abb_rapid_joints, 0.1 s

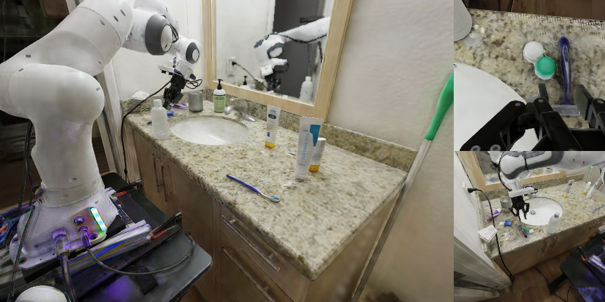R joints 21 54 14 -58 9 84 33, 516 394 75, -56 6 -82, 7 100 2, 36. Camera -77 -568 386, 65 61 -45, 68 -73 1
MoveAbsJ [21.5,54.5,14.1,-58.1,8.8,84.4,33.4], vmax, fine, tool0;
g_MoveTo 36.4;

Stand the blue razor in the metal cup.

MoveAbsJ [23.6,59.2,13.9,-51.0,7.9,81.8,35.1], vmax, fine, tool0;
g_MoveTo 36.3;
